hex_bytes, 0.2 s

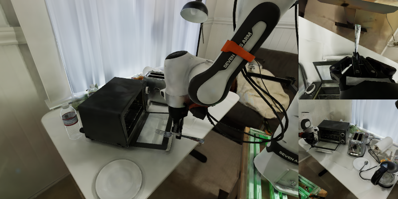R 133 456 461, 13 99 -1, -36 4 -93, 8. Camera 563, 1 52 85, 100 -2 0

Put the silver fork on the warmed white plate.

6D8A7F7FF7F87F4811FF4
